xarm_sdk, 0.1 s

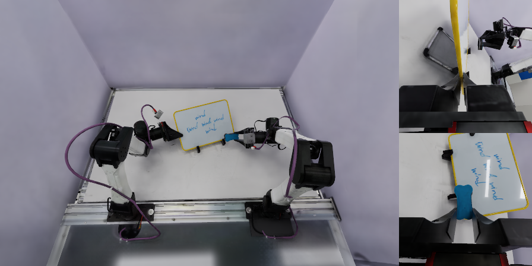R 334 -190 90, 20 92 -33, 78 5 62, 33. L 358 96 83, 36 -93 -6, -57 -27 78, 6. Camera -109 9 853, 52 -1 -85, -2 -100 1
right.set_servo_cartesian([334.1, -190.2, 89.7, 117.9, -45.6, 147.2])
right.set_gripper_position(301)
left.set_servo_cartesian([358.0, 96.5, 83.1, 94.3, -39.0, 18.7])
left.set_gripper_position(54)

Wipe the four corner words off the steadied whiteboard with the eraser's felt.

right.set_servo_cartesian([335.4, -192.1, 89.2, 119.4, -45.3, 145.6])
right.set_gripper_position(209)
left.set_servo_cartesian([358.0, 96.5, 83.1, 94.2, -39.0, 18.7])
left.set_gripper_position(22)
